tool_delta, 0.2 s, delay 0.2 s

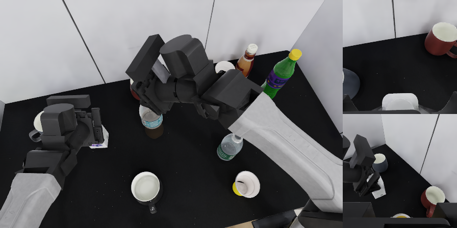R -62 478 267, -76 55 35, 42 0 91, 27. L -246 624 239, -5 68 73, 100 2 5, 50. Camera 749, 0 90 43, 100 0 0

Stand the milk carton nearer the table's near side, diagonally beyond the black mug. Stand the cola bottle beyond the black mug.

R503440513523500487473 L464492462476503519459
